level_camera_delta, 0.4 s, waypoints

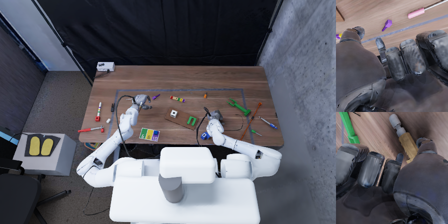R 322 1300 620, 49 87 -2, -14 6 -99, 38, tips -53 -142 240, -51 -190 240, -25 -147 137, -3 -149 133, 15 -155 126. L -156 1172 706, 23 96 16, -31 -8 95, 27, tips -71 149 226, -71 183 227, -35 153 129, -16 156 127, 5 164 120. Camera 1321, -2 88 48, 100 2 0

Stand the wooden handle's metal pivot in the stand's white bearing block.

R500509499499500500488t502496499i502506499 L500500500500500500503t500501500i500500500
